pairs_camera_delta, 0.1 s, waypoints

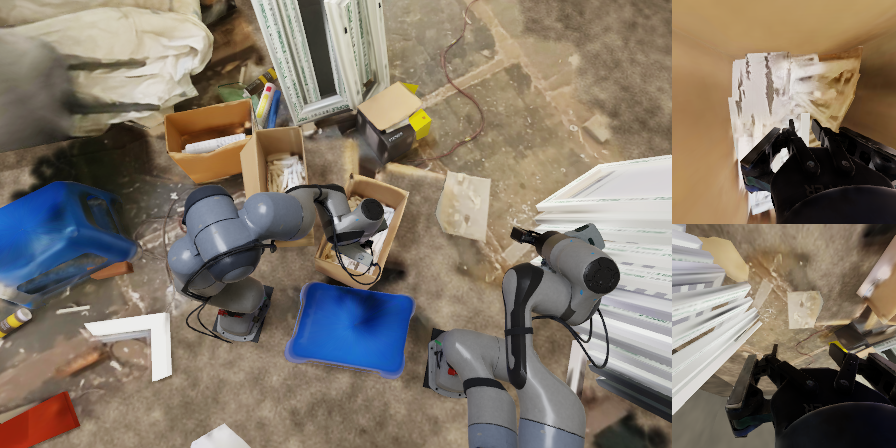R 549 29 1076, 10 -21 97, -97 -25 5, 88. L 50 73 1390, -15 34 93, -91 -41 0, 37. Camera 1444, 0 -28 -96

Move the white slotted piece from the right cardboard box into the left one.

L: position x=-2 y=+2 z=+8 rotation rx=+0.7 ry=+0.0 rz=-0.5 grip=+1
